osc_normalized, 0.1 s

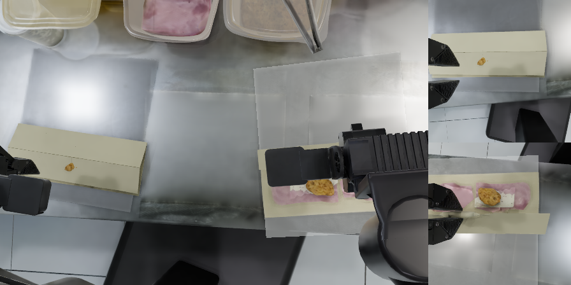R 280 -224 105, 0 0 -100, 91 42 0, 10. L 66 262 122, 0 0 -100, -98 -20 0, 20. Camera 228 -123 878, 1 14 -99, 35 -93 -13

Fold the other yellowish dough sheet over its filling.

[-0.076, -0.040, -0.041, 0.000, 0.000, 0.000, 0.85, 0.000, 0.000, 0.000, 0.000, 0.000, 0.000, 0.61]
